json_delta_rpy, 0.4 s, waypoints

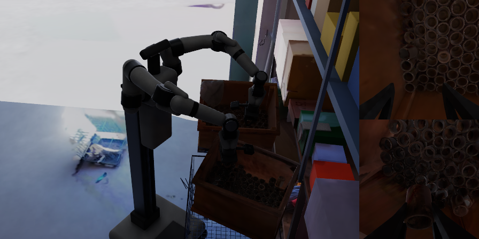R 482 -38 1035, -18 29 -94, 63 -70 -33, 27. L 401 299 1041, -23 13 -96, -46 86 23, 54. Base. Camera 1076 -1150 2114, -51 65 -56, 79 61 0

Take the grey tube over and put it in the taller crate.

{"right": {"position": {"x": -8.3, "y": 16.8, "z": 53.2}, "rotation": {"roll": 22.2, "pitch": -8.1, "yaw": 2.2}, "grip": 0.18}, "left": {"position": {"x": 14.2, "y": -39.2, "z": 89.2}, "rotation": {"roll": -21.2, "pitch": -3.7, "yaw": 1.9}}}
